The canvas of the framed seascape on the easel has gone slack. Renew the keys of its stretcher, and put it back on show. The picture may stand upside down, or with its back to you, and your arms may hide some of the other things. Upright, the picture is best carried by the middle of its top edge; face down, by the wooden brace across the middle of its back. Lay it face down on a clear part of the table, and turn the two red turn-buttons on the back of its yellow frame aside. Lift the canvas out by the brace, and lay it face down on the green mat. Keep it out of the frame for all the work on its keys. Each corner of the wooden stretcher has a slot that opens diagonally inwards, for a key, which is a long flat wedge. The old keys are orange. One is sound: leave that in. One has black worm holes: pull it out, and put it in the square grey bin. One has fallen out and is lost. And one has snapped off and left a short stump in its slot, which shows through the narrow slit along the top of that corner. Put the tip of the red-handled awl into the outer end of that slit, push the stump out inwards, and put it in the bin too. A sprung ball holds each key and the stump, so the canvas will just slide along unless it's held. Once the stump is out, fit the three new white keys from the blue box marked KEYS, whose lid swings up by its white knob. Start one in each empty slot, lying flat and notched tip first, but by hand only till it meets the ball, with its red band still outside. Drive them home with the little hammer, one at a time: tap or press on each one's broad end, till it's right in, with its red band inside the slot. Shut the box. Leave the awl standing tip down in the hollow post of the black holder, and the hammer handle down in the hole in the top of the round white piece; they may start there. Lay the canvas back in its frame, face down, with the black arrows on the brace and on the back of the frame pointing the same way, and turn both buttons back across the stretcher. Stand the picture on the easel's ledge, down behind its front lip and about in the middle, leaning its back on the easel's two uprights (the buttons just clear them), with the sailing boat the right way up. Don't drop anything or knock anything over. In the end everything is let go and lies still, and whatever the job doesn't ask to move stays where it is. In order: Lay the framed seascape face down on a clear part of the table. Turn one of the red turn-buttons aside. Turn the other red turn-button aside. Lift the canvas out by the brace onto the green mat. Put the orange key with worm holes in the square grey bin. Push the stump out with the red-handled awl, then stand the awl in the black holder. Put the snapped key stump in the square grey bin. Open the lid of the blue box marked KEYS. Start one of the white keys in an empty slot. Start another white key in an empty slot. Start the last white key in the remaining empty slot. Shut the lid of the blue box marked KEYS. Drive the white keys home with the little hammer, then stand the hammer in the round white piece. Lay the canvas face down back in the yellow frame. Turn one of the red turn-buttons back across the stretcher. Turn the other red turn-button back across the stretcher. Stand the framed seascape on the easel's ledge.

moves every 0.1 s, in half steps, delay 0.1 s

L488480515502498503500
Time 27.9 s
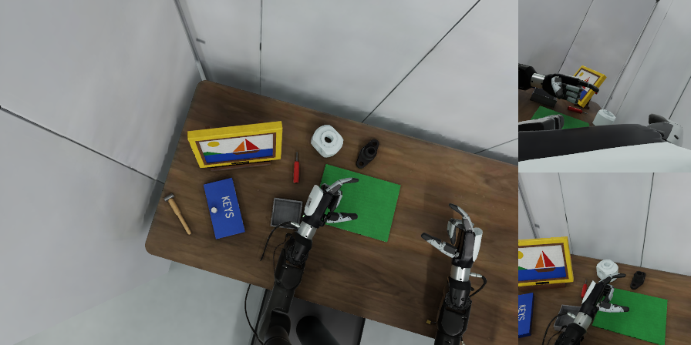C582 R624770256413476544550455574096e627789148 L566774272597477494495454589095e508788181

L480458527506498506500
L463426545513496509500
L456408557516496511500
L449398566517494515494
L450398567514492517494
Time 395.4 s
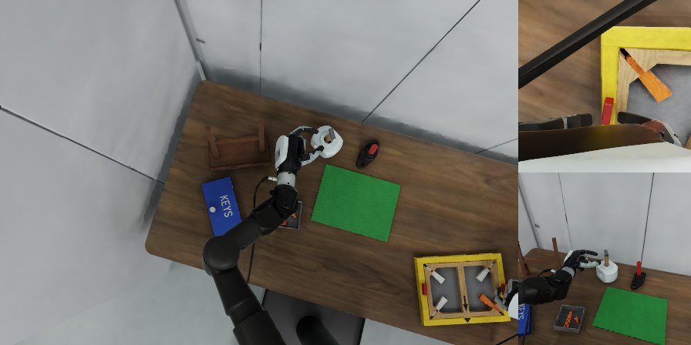C582 R682794207518596520402519494029e694710153 L541775316595502532468493595035e475738233

R500514504500500500482
R499512503498500501493
R500506500
R501504497
R501504497
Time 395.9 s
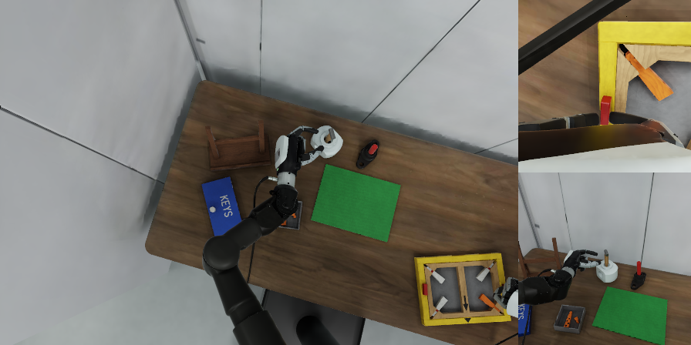C582 R682795208517596520402519494011e694711154 L541775316595502532468493595035e475738233

R501502497
R501502497
R501502497
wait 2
R502504496498498501491
R501504494499500498491
R502504496500500500495
R502504496
R501504497
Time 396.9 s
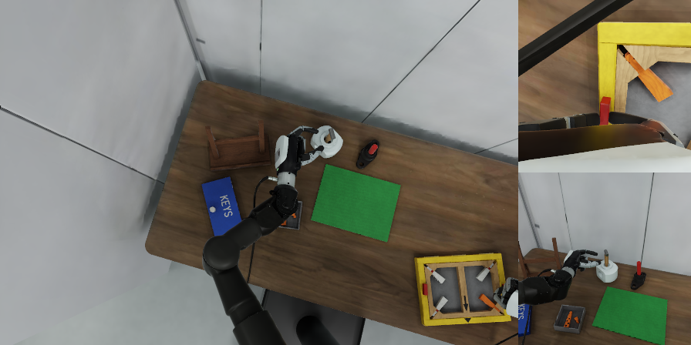C582 R682795208517596520402519494010e694711154 L541775316595502532468493595035e475738233

R500504496
R501504494
R500504496
R500504496
R500504496
R500504496
R502504496
R502502496
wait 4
R503500498498512501496
R505500497498524504496
R505500497497534502496
R502500496497540499496
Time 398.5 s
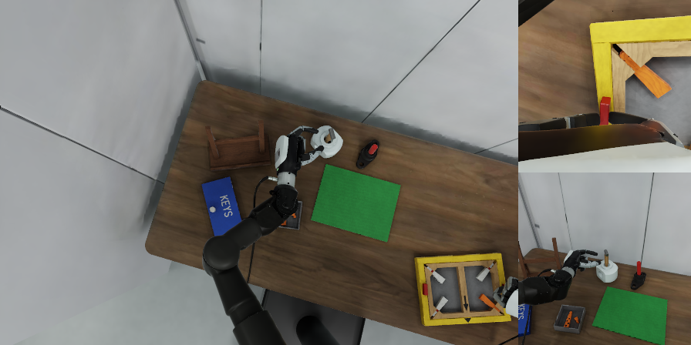C582 R682795208517597518402517504009e694710152 L541775316595502532468493595036e475738233

R501500497499540498496
R500500496500540500496
R500500496500538500496
R500500496499538498496
R498500497499538498496
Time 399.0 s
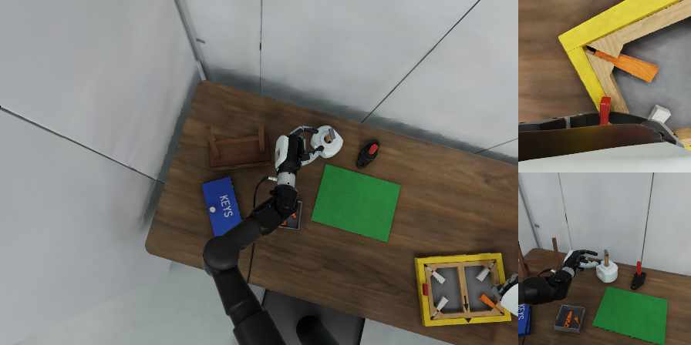C582 R682795208522597510409517538009e695707144 L541775316595502532468493595036e475738233

R498500497502540499496
R498500497500540500496
R498500497500538500496
R494500499500538500496
R492502498500540500496
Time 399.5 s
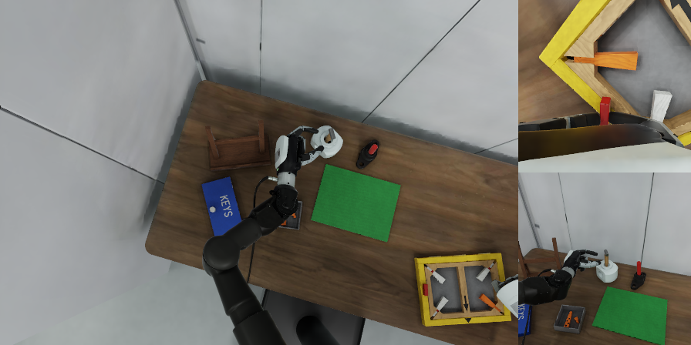C582 R682795208525597503427517567009e695706139 L541775316595502532468493595036e475738233

R492502498500538500496
R493502500498538501496e500522488
R493502500499538503496e498540475
R493502500502540503496
R492502498502540503496
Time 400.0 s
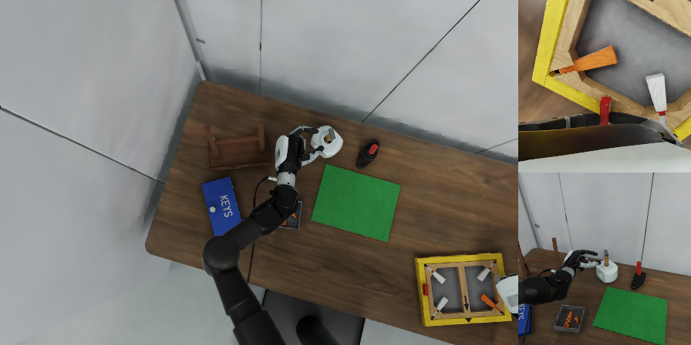C582 R682795208525597494454518587009e695712136 L541775316595502532468493595036e475738233

R491504496500542504496
R491504496500546504496
R492504495500546504496
R491504496503542505496
R491502501503536505496e458602486
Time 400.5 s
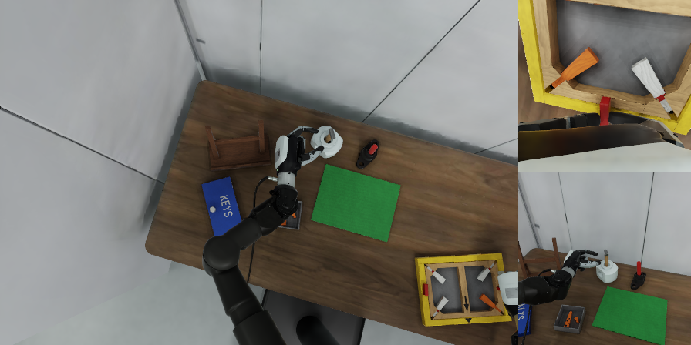C582 R682795208523596485485518597009e691732127 L541775316595502532468493595036e475738233

R491502501503520505514
R492502503503506505505
R495500503
R495502503
R495502503
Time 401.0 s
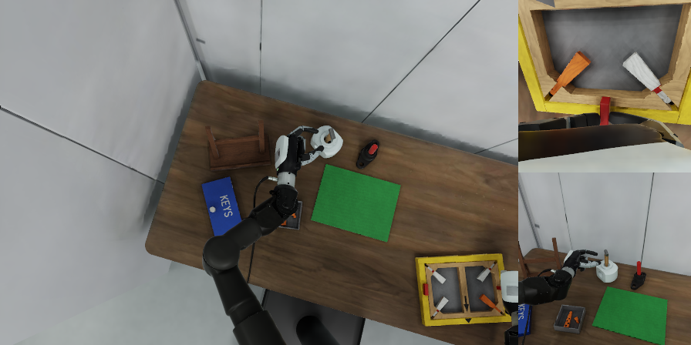C582 R682795208519597484498516599010e686744126 L541775316595502532468493595036e475738233

R495500503
R495500503
R492498503501500502516
R492496503501500502516
R493496504501500502509
R499494506e492516498
R500494504e492516498
R500496504
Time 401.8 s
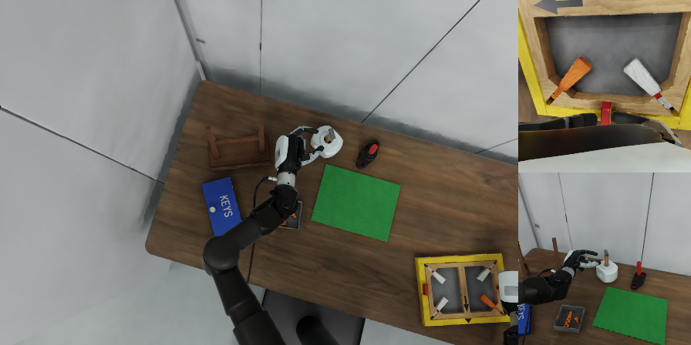C582 R681796207518597484497517598017e685745125 L541775316595502532468493595036e475738233

R502496503
R500494504
R500494504
R503494505
R503494505
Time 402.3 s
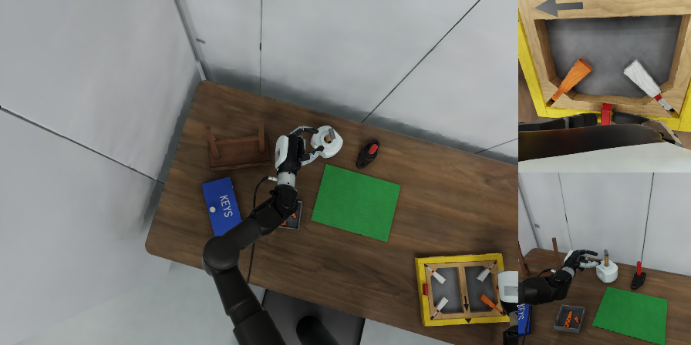C582 R680796207518597484497517598017e685745125 L541775316595502532468493595036e475738233

R503494505
R502494506
R502494506
R500496504
R502496503
R502496503
R502472503
R504450502
R490442504506488501500
R479444508508480502500e499488477
R464456504510470505500e493496464
R454468499511464510500
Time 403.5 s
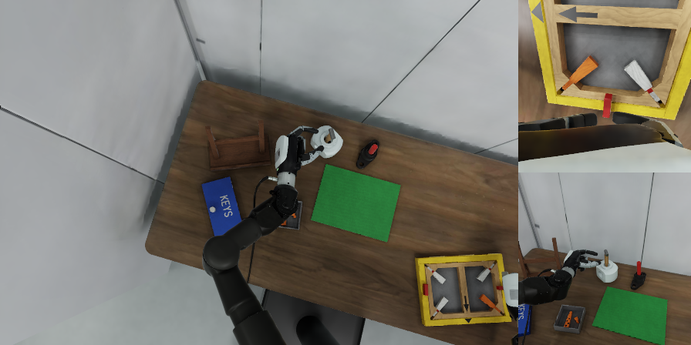C582 R677786208518598488487514598018e687741123 L541775316595502532468493595036e475738233

R451476494509462511500
R457476492510462508500e502468466
R458480494510462508505e501474471
R455484493508464509505
R458490494507464507500
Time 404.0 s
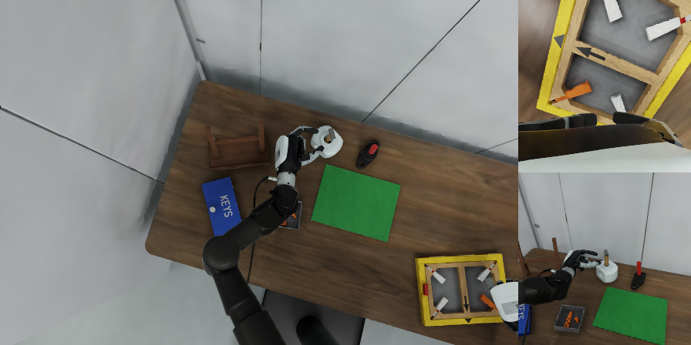C582 R664781207510600502454503589018e686736115 L541775316595502532468493595036e475738233

R456490495510462508500
R455494496508462509500
R456496497508464509500
R456498502510464508500e512478519
R454500503511462510500e514478526
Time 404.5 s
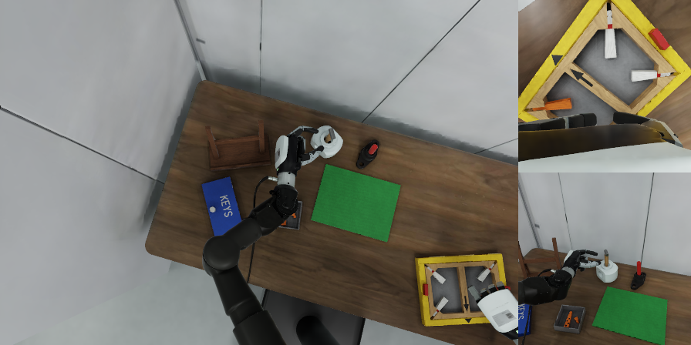C582 R651779206498599511428491569019e687733114 L541775316595502532468493595036e475738233

R455504500510462508500
R456506502510462508500
R453508504511462510500e509508540
R452508507512462511500e510510548
R453512504511460510500
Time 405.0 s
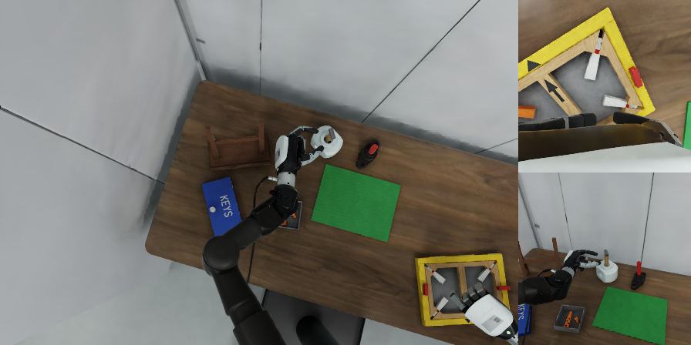C582 R639781205484597517411479540019e689733120 L541775316595502532468493595036e475738233

R455514507510462508500
R469508511507478507500
R473506510508482505500
R474508507508478505500e505502542
R472510504506478506500e504500547
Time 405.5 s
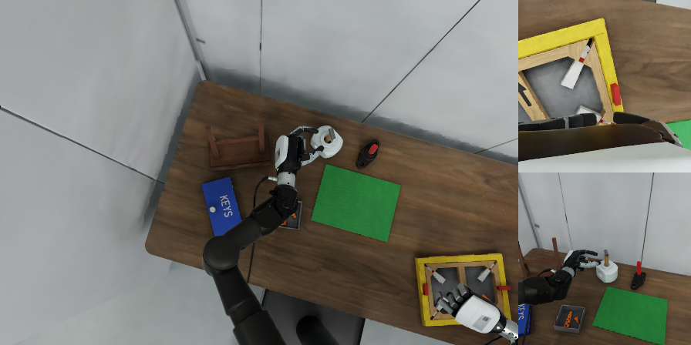C582 R630784204474595518406471516019e689737129 L541775316595502532468493595036e475738233

R482506509507484503500
R485504510507488503500
R485504507504490502500
R484504505504490502500e504490533
R486504504504488502500e508484538
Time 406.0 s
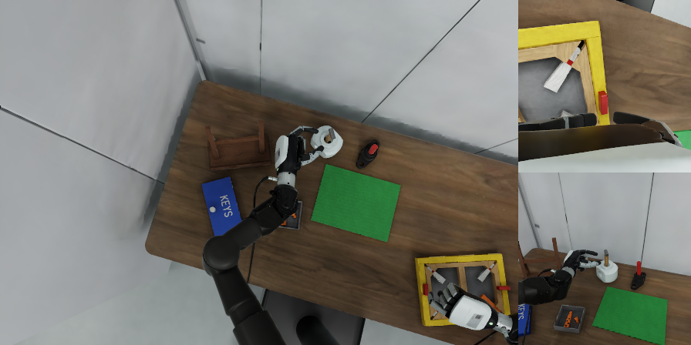C582 R625786204468593517406467504019e690738136 L541775316595502532468493595036e475738233

R489504505506488501500
R494502509504492500500
R495500508
R497498507e504490514
R500498504e505488511
